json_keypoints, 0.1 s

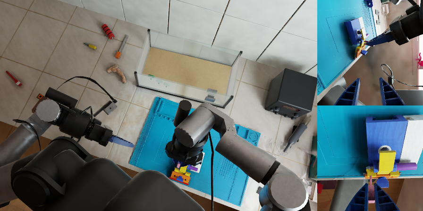R 216 -8 79, -30 -10 -95, 33 -94 0, 9. L 154 163 145, 30 -88 -36, -4 -39 92, 28. Camera 127 12 1055, 21 17 -96, 64 -77 0
{"right": {"points": [251.1, 4.8, 192.6, 210.8, 5.9, 78.7, 220.3, -21.0, 78.6]}, "left": {"points": [117.3, 269.1, 187.9, 152.6, 153.8, 166.8, 154.4, 172.5, 122.4]}}

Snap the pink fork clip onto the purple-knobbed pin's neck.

{"right": {"points": [250.4, 5.2, 189.8, 212.6, 2.2, 75.5, 219.3, -16.6, 75.6]}, "left": {"points": [117.2, 269.1, 187.8, 152.6, 154.0, 166.6, 154.3, 172.4, 122.7]}}
